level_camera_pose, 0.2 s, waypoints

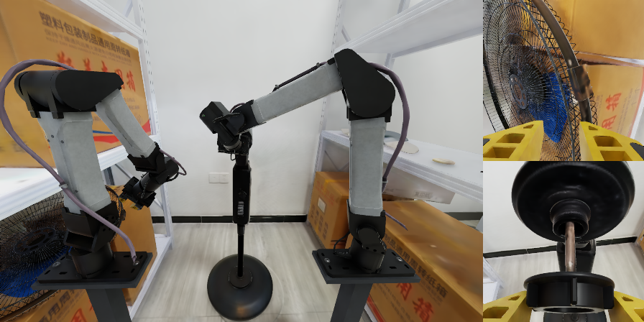R -21 161 633, 6 39 92, 100 3 -8, 50. L -396 346 544, -73 64 23, 68 72 14, 24. Camera 1127, 0 32 95, 100 -2 0
R495540408506539592600503492050 L401587386427564523568572514024

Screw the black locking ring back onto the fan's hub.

R495540412506540591600502493008
